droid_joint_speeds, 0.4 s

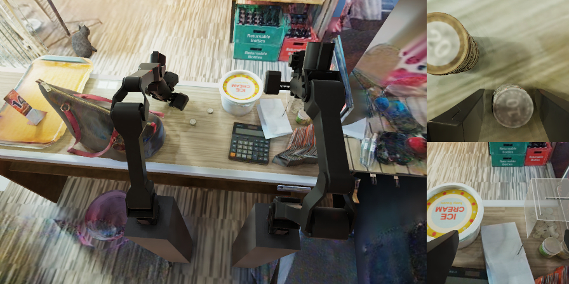R joints 0 70 75 -44 -1 0, 353 -209 289, 77 1 -64, 1 -100 -1, 86. L joints 3 124 89 -40 8 27, 466 209 14, 27 -13 -95, -42 -91 1, 40. Camera -183 -9 833, 50 3 -87, 7 -100 1

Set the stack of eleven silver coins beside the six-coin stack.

[0.00, 0.00, 0.00, 0.00, 0.00, 0.00, 0.00, -0.01, -0.01, -0.01, 0.01, -0.01, -0.02, 0.71]
